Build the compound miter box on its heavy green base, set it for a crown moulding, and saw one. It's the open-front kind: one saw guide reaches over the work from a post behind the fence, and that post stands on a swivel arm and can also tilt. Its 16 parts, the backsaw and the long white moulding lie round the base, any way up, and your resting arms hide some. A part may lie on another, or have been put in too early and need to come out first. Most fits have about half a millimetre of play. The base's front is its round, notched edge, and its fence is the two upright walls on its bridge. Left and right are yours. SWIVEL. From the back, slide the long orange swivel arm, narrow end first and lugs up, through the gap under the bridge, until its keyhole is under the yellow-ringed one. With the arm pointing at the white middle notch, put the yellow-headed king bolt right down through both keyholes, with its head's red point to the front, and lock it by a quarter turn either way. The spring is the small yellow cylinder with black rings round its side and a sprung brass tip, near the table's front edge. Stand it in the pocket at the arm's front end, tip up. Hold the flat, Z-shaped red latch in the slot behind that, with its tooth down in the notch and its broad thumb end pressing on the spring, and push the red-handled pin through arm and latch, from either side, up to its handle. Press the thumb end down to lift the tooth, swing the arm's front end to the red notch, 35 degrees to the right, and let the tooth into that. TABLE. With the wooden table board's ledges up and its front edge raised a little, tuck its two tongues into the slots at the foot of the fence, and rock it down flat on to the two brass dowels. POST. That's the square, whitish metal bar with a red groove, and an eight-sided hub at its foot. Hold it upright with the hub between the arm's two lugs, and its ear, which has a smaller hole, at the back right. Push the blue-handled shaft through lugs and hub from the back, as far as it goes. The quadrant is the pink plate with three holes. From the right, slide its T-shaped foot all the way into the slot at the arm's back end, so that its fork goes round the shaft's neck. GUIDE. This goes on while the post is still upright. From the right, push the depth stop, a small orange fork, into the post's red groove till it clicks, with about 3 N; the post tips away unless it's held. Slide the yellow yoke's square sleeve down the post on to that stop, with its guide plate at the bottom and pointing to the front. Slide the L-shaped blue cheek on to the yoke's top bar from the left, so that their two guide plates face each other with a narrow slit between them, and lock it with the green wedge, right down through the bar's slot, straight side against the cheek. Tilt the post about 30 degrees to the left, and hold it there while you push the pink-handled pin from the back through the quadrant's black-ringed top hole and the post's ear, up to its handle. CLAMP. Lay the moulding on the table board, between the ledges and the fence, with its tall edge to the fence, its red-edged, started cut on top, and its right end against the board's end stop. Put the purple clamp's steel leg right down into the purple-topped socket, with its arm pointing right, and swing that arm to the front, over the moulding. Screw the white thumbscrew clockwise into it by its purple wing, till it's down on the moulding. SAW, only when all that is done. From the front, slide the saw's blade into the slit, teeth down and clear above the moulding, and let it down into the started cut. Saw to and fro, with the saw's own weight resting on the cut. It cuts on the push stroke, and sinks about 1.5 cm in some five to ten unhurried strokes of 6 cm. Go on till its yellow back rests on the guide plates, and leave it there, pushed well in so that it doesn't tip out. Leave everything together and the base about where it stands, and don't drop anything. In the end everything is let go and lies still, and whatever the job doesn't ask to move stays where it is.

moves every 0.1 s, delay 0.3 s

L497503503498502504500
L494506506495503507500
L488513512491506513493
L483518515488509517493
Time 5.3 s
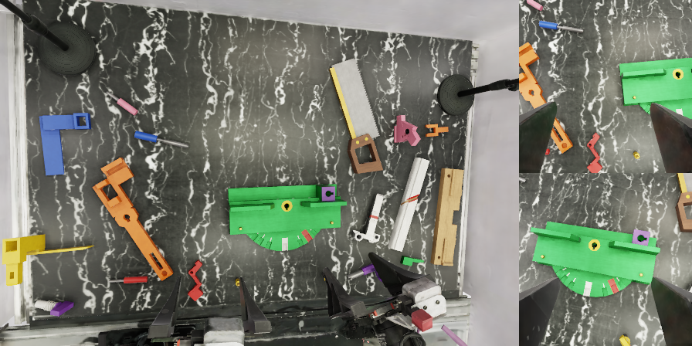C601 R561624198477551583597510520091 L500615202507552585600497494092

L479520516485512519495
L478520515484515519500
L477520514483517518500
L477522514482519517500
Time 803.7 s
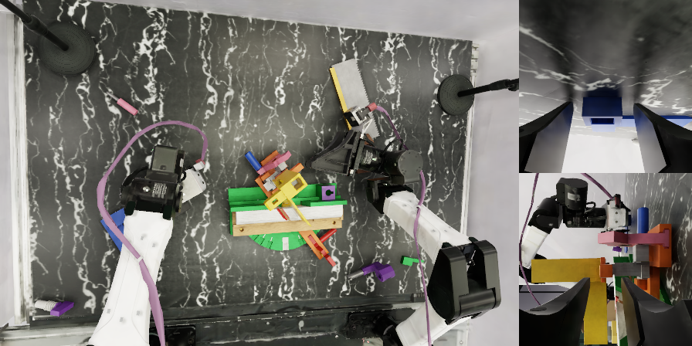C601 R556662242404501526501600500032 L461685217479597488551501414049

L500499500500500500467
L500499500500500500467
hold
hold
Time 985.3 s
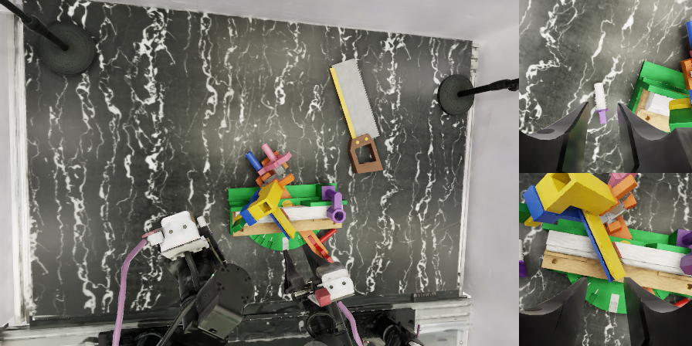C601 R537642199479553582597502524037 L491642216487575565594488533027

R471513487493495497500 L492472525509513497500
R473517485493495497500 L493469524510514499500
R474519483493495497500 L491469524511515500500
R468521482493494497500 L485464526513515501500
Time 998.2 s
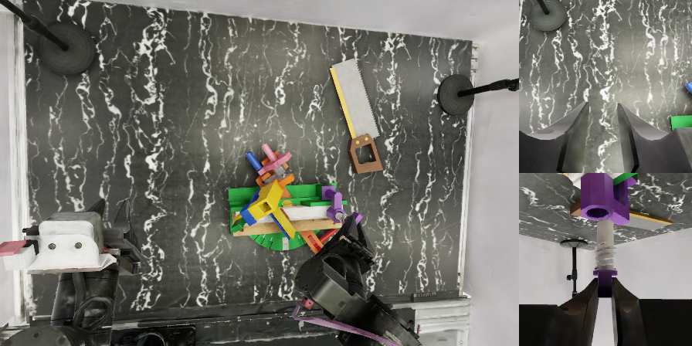C601 R570639213527588539422497562011 L468609235503549587600497499027

hold
hold
hold
hold
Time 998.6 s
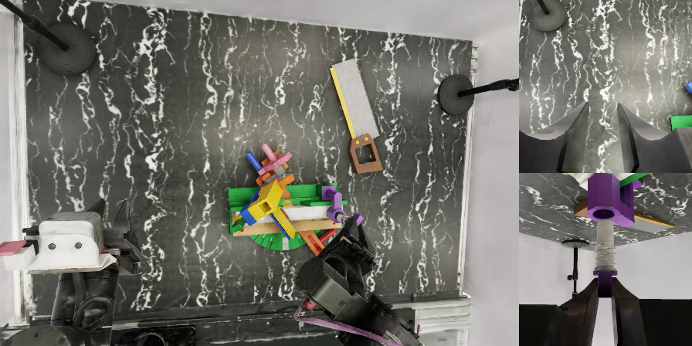C601 R571639212528588538421499562011 L468609235503549587600497499027

R500502501
R501505501500501500491
R501506501
R501505501
R500504501
R499503501
R499503502
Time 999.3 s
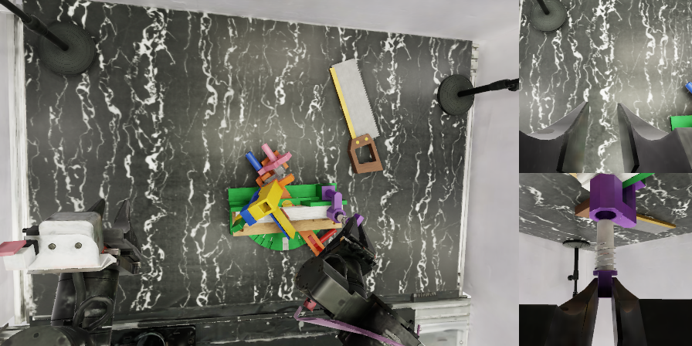C601 R571640212529588537422500562011 L468609235503549587600497499027

R499503502
R499502502
R499502501
hold
hold
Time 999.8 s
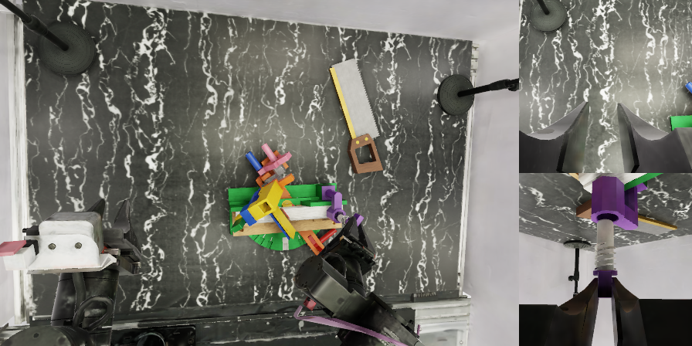C601 R571641212530588537422500562011 L468609235503549587600497499027

hold
hold
hold
hold
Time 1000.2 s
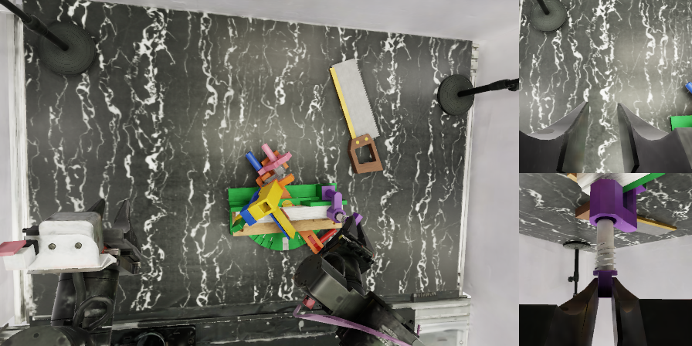C601 R571641212529588537422500562011 L468609235503549587600497499027

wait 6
R500500501
R500501501
R501501501
R501502500
R501502499
R500502499
R499501500
R498500501
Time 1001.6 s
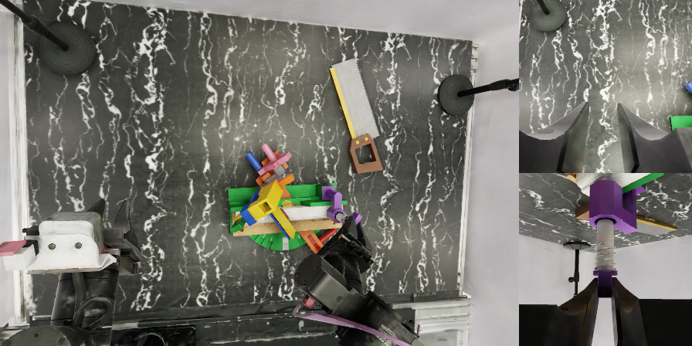C601 R571642212529588537422500563011 L468609235503549587600497499027

R498500501
R499501502
R499501501
hold
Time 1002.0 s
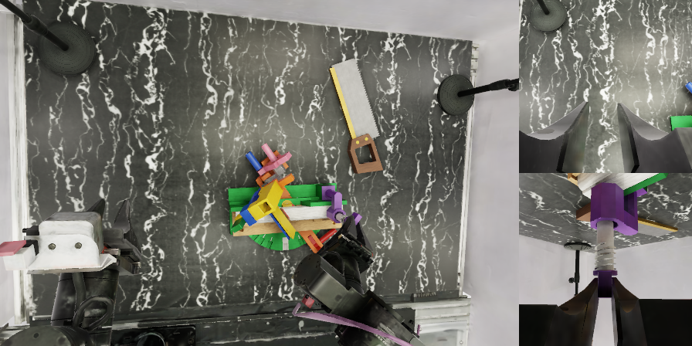C601 R571642212529588537422500563011 L468609235503549587600497499027

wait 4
R500503500
R500506500
R500508500
R500508501
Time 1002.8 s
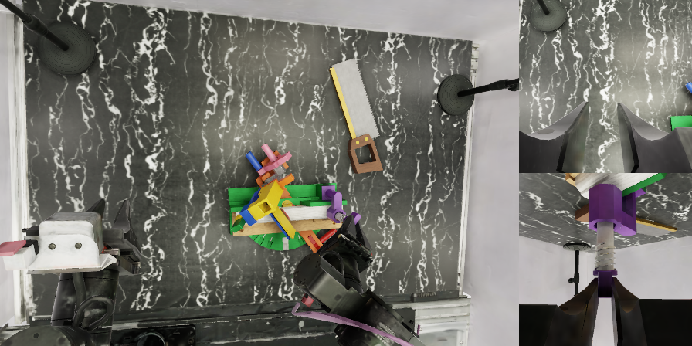C601 R571642212529588537422499563011 L468609235503549587600497499027

R499507501
R499508501
R500508500
R500508500
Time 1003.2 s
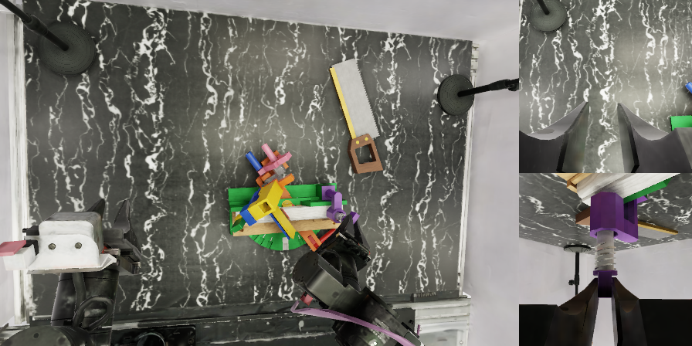C601 R571645212529588537422499563011 L468609235503549587600497499027

R500508500
R500508500
R500508500
R500508501
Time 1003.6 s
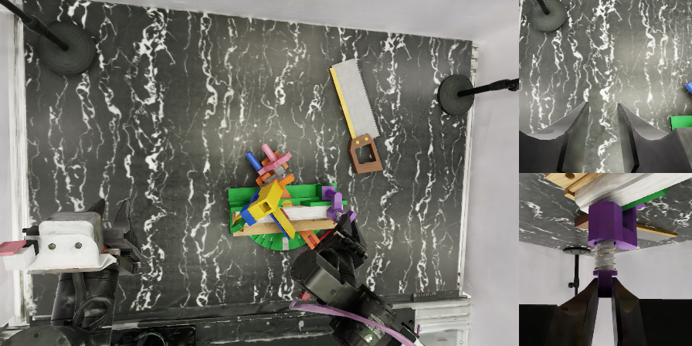C601 R571647212529588538422499563011 L468609235503549587600497499027

R500506501
R500504500
R500503500
R500503500
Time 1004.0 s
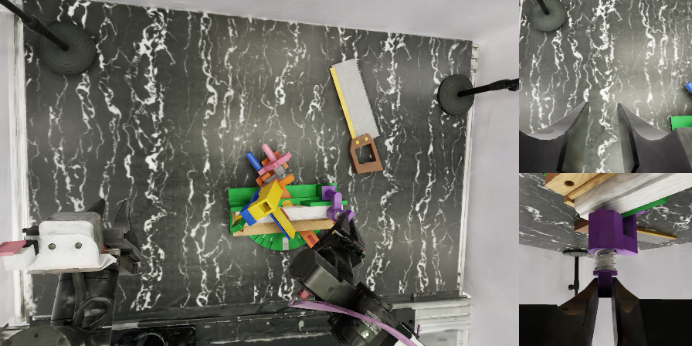C601 R571649212529588538422499563011 L468609235503549587600497499027

R500502500
R500502500
R500502500
R500502500
R500502500
R500502500
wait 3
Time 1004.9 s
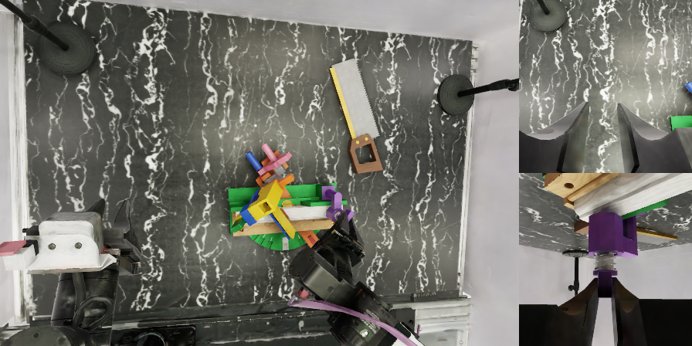C601 R571650212529588538422499563011 L468609235503549587600497499027

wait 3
R500499500500500500523
R500499500500500500523
R500499500500500500520
hold
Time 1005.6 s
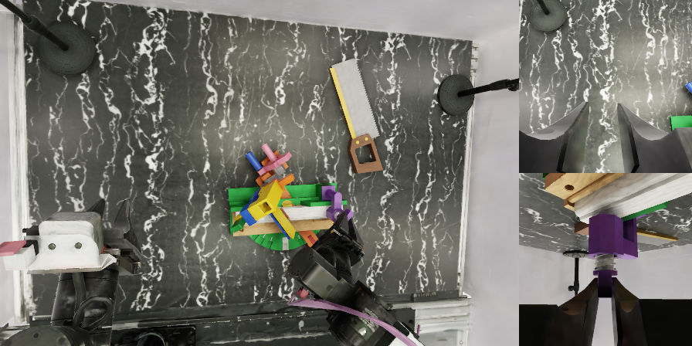C601 R571650212529588537422499563011 L468609235503549587600497499027

hold
hold
hold
R500499500499500501500
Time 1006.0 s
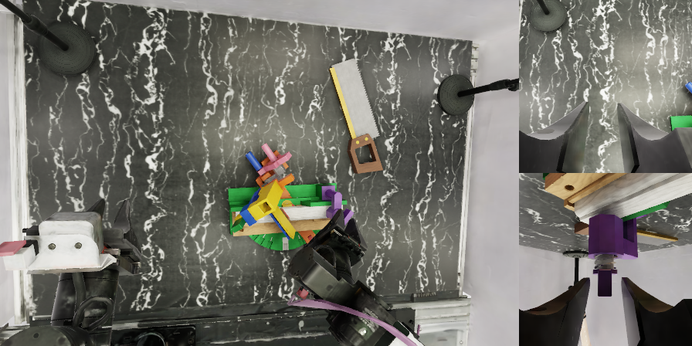C601 R571650212529588537422499563032 L468609235503549587600497499027

R500499500497500503500
R500499500494500505500
R499498500492499506500
R498496500491499507500
R496495500491498508500
R496496499490498508500
R496497498489498508500
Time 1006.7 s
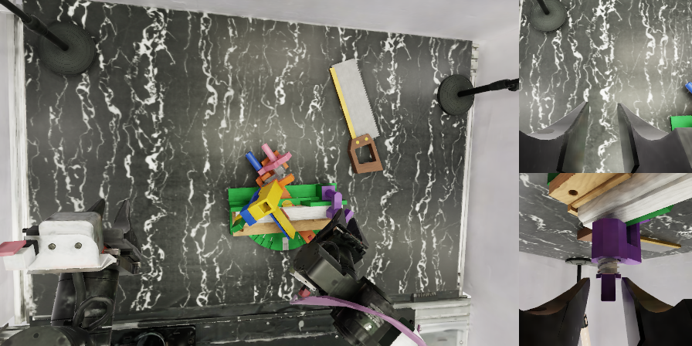C601 R572651213525592531423499564032 L468609235503549587600497499027

R496497498489498508500
R495498498489498508500
R495499497489497507500
R495499497489497507500
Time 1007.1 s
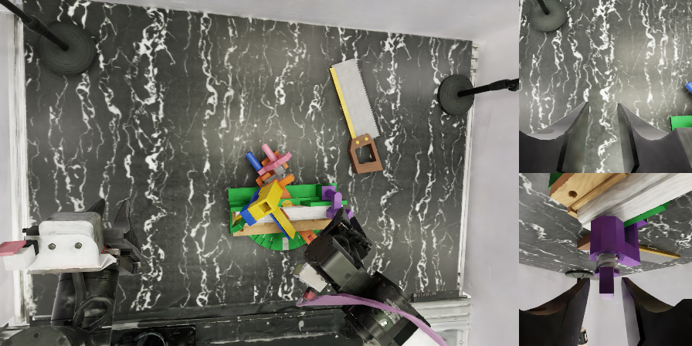C601 R572650213518596524423498564032 L468609235503549587600497499027

R495498497489497508500
R496498497489498508500
R496498496488498508500
R495498496488498508500
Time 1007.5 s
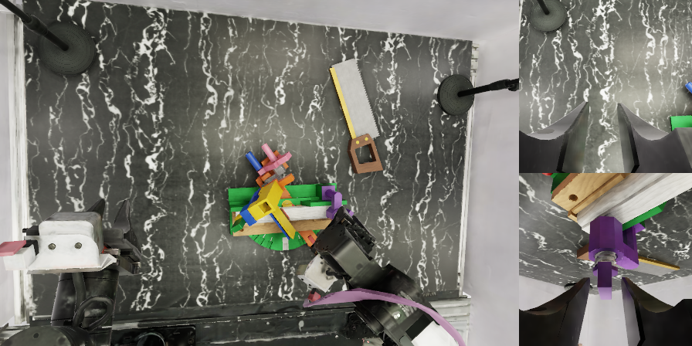C601 R572650214511598515423499564032 L468609235503549587600497499027

R495499495488497508500
R495499495489497508500
R496498494491498506500
R495497495494498505500
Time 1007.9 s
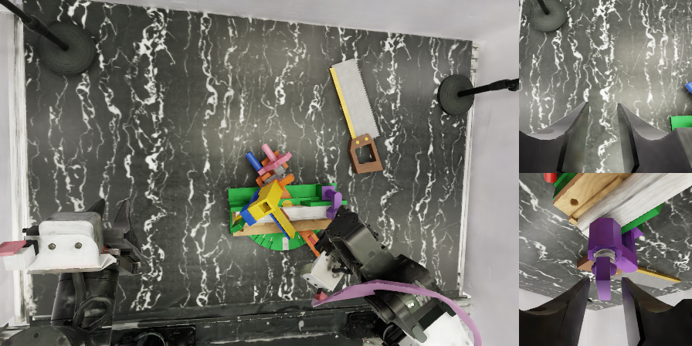C601 R572650214504600506423500564032 L468609235503549587600497499027

R495497495496498503500
R496498496498498502500
R496497497
R496497498
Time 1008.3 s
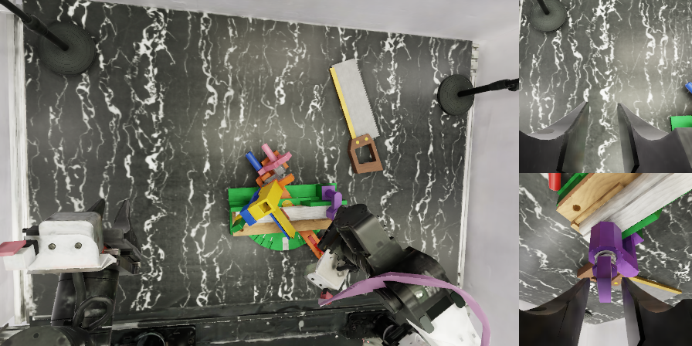C601 R572651213500600500423500564032 L468609235503549587600497499027

R497497499
R497498499
R498499499
hold
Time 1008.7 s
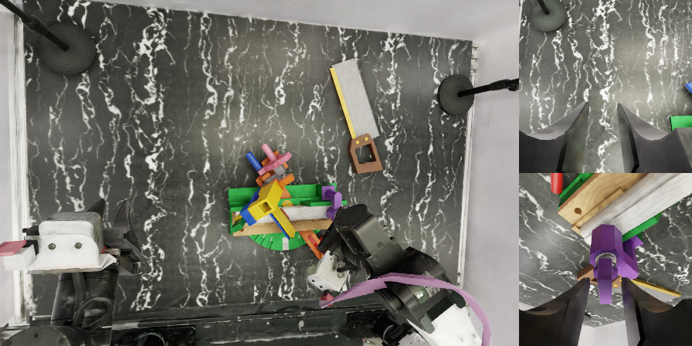C601 R572650213499600499422500563032 L468609235503549587600497499027

hold
hold
hold
hold
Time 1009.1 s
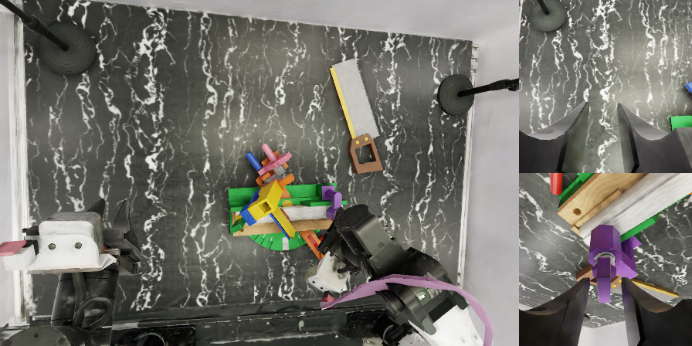C601 R571650213499600499422500563032 L468609235503549587600497499027

R500500500500499500500
R500500500500499500495
R500500500500499500495
R500500500500500500490
R500500500500500500490
R500500500500500500490
R500500500500500500490
R500500500500500500491
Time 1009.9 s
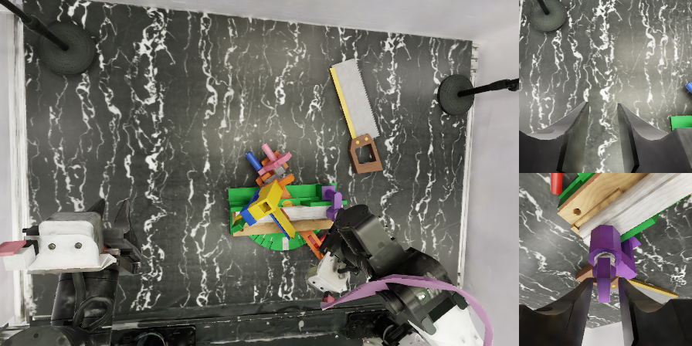C601 R571650213499600499422500562021 L468609235503549587600497499027

R500500500500500500493
R500500500500500500495
R500500500500500500495
R500500500500500500495
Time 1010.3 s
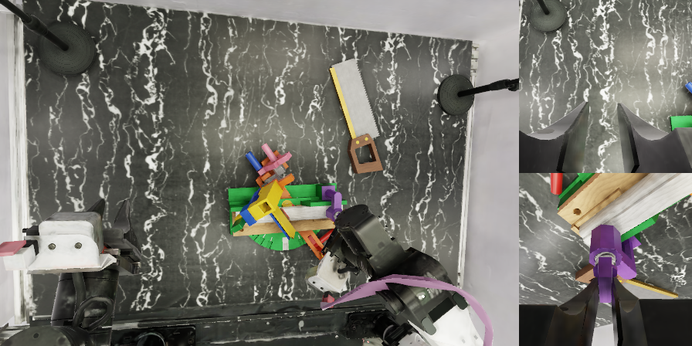C601 R571650213499600499422500562011 L468609235503549587600497499027

R500500500500500500505
hold
hold
hold
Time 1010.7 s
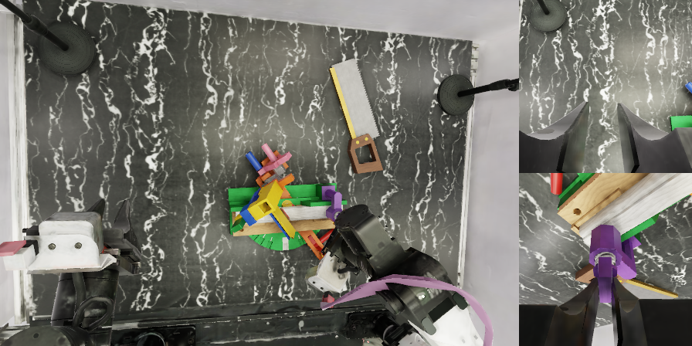C601 R571650213499600499422500562011 L468609235503549587600497499027

R500500500500511500500
R500500500500521501500
R500500500500538501500
R501501500500551501500
R501501499500560501500
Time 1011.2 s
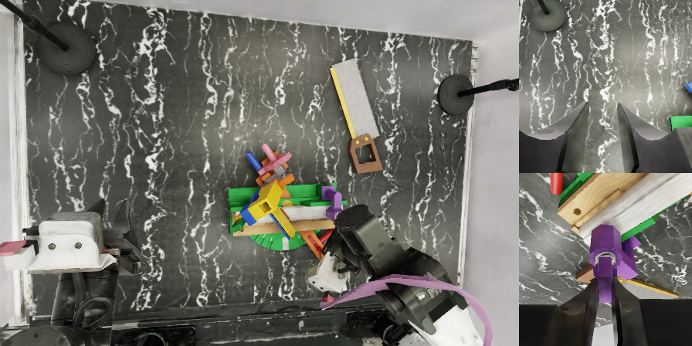C601 R571650213499600499425500566011 L468609235503549587600497499027

R501501499500564501500
R501500499501567501500
R501501499501568501500
R500500499501569502500
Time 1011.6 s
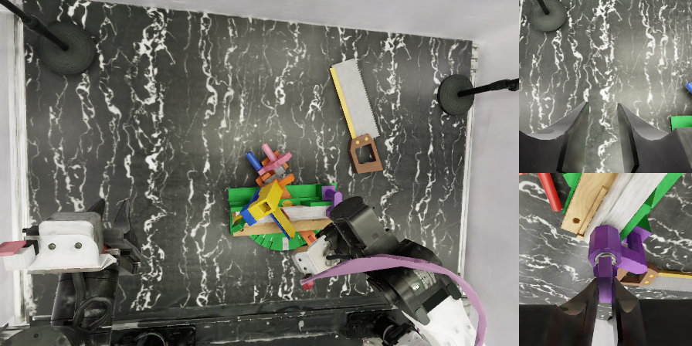C601 R571650213498600499462500593011 L468609235503549587600497499027

R500500499501569502500
R500500499501569502500
R500501499501569502500
R500501499501569501500
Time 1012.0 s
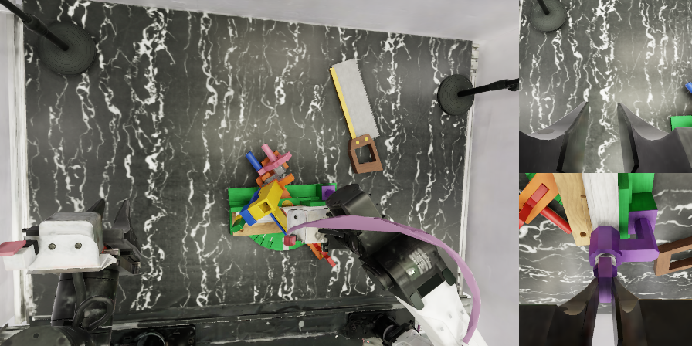C601 R571650212497600501521500598011 L468609235503549587600497499027

R499501500500569501500
R499501500500569501500
R499501500500569501500
R499501500501570501500
